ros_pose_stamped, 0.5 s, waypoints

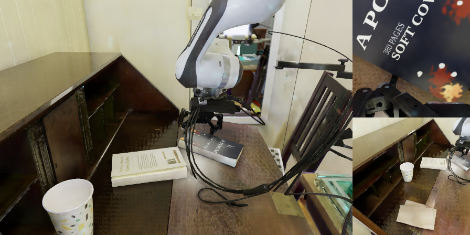R 430 -399 -4, 13 -2 -99, 98 17 12, 88. Camera 443 396 428, 7 -91 -41, -100 -8 0
pose: {position: {x: 0.4295, y: -0.3994, z: -0.0045}, orientation: {x: 0.644, y: 0.762, z: 0.032, w: 0.057}}
gripper: {position: 0.0878}

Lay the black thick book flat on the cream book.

pose: {position: {x: 0.3200, y: -0.3485, z: -0.0125}, orientation: {x: 0.627, y: 0.776, z: 0.042, w: 0.053}}
gripper: {position: 0.0875}
